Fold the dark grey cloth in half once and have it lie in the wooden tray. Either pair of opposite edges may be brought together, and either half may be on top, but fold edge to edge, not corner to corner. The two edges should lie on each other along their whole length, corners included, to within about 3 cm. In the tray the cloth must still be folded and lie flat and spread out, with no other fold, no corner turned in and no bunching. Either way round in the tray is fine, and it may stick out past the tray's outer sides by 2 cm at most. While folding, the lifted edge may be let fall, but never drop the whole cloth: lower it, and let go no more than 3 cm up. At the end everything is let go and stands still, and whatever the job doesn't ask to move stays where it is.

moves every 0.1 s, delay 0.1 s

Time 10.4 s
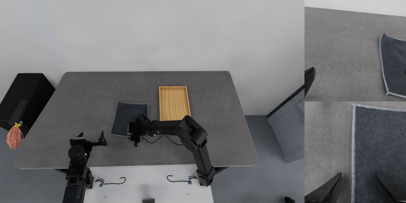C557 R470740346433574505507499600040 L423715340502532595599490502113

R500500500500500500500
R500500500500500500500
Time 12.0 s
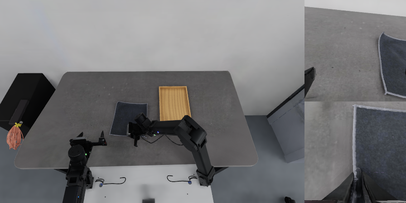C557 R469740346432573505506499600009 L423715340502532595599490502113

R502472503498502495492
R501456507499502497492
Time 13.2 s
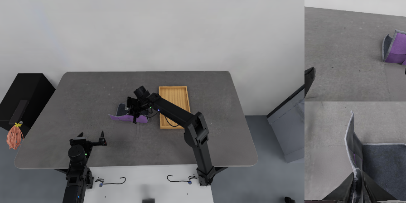C557 R471710368435576506510500600009 L423715340502532595599490502113

R505512531
R505519529
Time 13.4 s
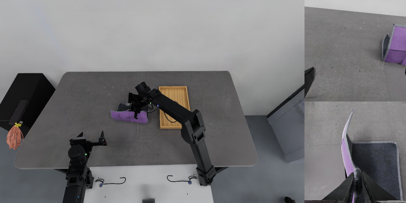C557 R472711375435575506510500600009 L423715340502532595599490502113

R504521526
R503513518
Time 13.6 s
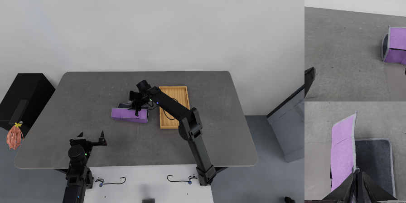C557 R472714381434575505509501600009 L423715340502532595599490502113

R504519513
R503521509499499497492
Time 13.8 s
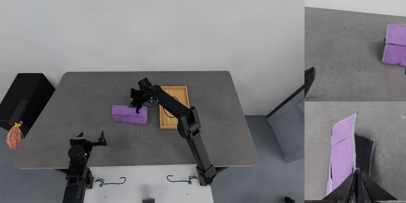C557 R473716384434574506509501600008 L423715340502532595599490502113

R502515511
R502509511
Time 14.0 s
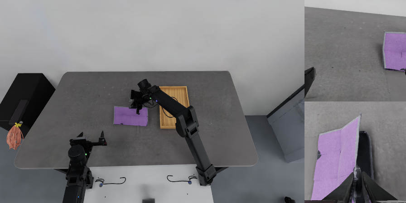C557 R473721386435576504509502600008 L423715340502532595599490502113

R501507508
R500506507
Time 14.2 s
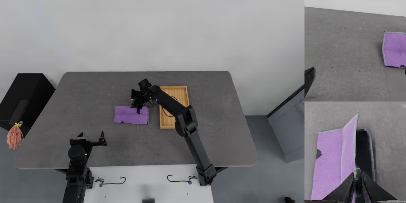C557 R474723387435576505509501600008 L423715340502532595599490502113

R500505506
R500505506
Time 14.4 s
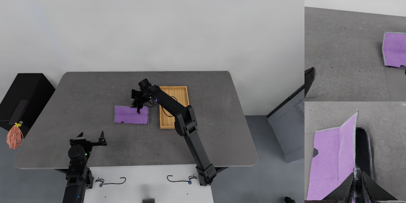C557 R474724389435576505509501600008 L423715340502532595599490502113

R500506506
R500506505
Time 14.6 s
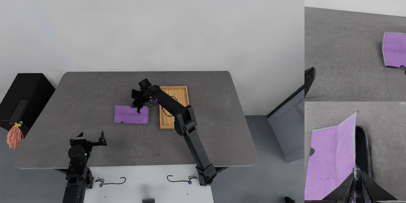C557 R474725390435576505509501600008 L423715340502532595599490502113

R500503502
hold
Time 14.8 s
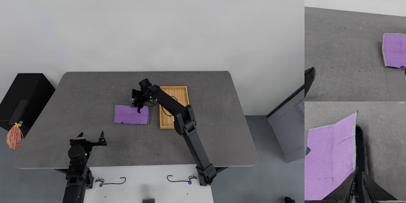C557 R474726391435576505509501600008 L423715340502532595599490502113

hold
hold
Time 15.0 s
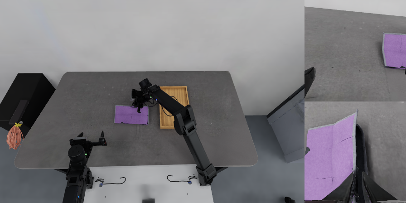C557 R474726391435576505509501600008 L423715340502532595599490502113

R500494504500499501532
R500488508500500501532
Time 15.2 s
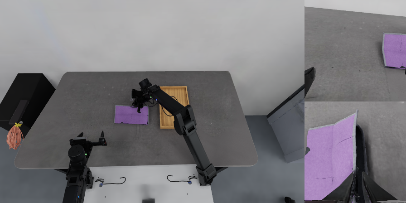C557 R474725391435576505509501600012 L423715340502532595599490502113

R502489509499500500523
R502492507499500500505
